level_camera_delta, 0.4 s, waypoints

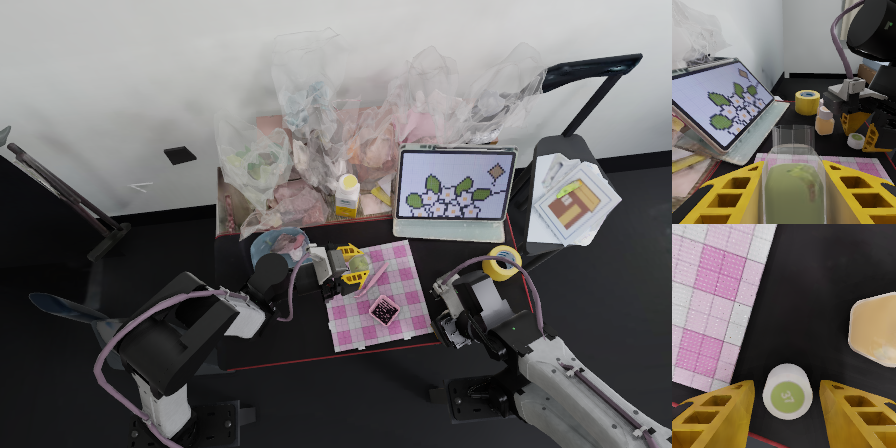R 227 867 150, -18 94 28, 86 1 50, 44. L 37 765 237, 96 6 27, 27 0 -96, 32. Camera 882, -1 92 39, 100 1 0

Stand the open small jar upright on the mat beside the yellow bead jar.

R498485505508500504501 L500500500500500500490
